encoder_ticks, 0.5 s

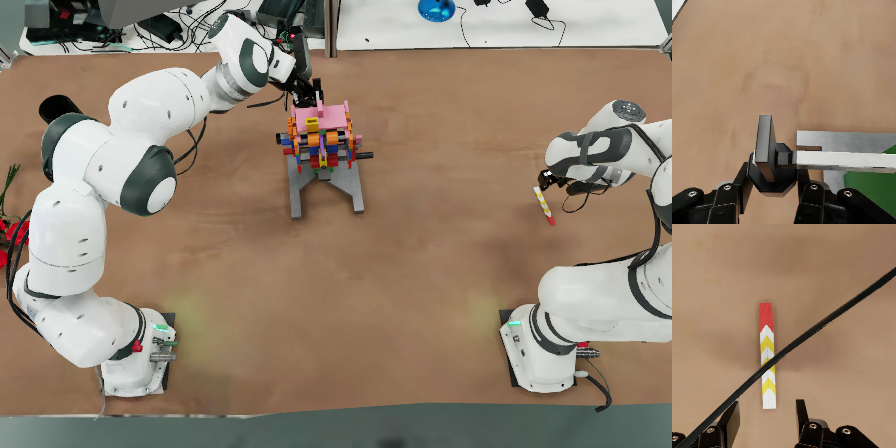R joints -17 -1 3 -155 1 155 153, 401 -621 84, 0 0 -100, -22 98 0, 50. L joints -43 35 14 -90 -55 135 87, 631 56 192, 6 -61 -79, -99 -12 1, 36. Camera -177 3 1172, 39 0 -92, -1 -100 0
1860,2034,2078,285,2058,3809,3792,50,1554,2446,2208,1023,1422,3584,3042,36

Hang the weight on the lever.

1860,2034,2078,285,2058,3809,3792,50,1553,2435,2200,998,1409,3599,3065,0
